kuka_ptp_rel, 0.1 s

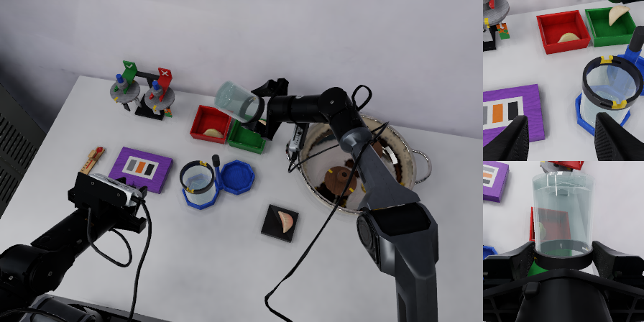R joints 22 142 -126 55 51 87, 524 67 120, 26 78 -57, 95 -10 29, 77. L joints -7 39 -21 -15 18 15, 241 244 199, 82 -18 -55, -22 -98 -1, 39. Camera 22 -10 796, 47 10 -88, 20 -98 0

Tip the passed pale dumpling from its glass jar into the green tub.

R: PTP_REL {A1 0.03, A2 0.17, A3 -0.22, A4 -0.07, A5 0.01, A6 0.11}
R: GRIP(36.3)
L: GRIP(40.0)
